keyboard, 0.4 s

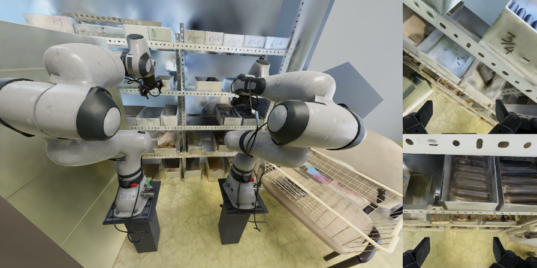R 288 294 911, -4 86 52, 99 -2 11, 89. L -306 220 877, -5 84 54, 75 -32 58, 89. Camera 516, 2 50 87, 100 -5 0

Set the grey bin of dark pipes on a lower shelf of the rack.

L> d9 r54 w15 i3 q20 l12
